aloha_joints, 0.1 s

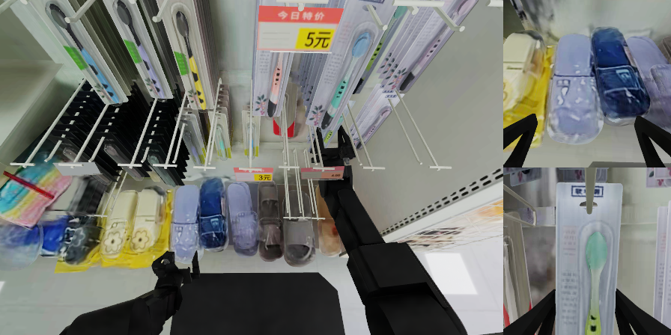R joints -10 4 6 -60 -5 -2 -43, 625 -197 574, 93 5 37, 5 -100 2, 56. L joints 8 -6 14 1 -14 -6 50, 353 266 222, 85 0 -53, 0 -100 0, 99. Torso joints 107. Base. Camera 220 24 1056, 50 -1 -86, -1 -100 0
[0.137, -0.104, 0.245, 0.011, -0.240, -0.105, 0.864, 0.99, -0.167, 0.066, 0.112, -1.041, -0.079, -0.027, -0.753, 0.56, 0.107, 0.000, 0.000, 0.000]

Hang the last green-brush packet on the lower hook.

[0.137, -0.104, 0.245, 0.011, -0.240, -0.105, 0.864, 0.99, -0.195, 0.064, 0.112, -1.011, -0.079, -0.026, -0.758, 0.45, 0.107, 0.000, 0.000, 0.000]
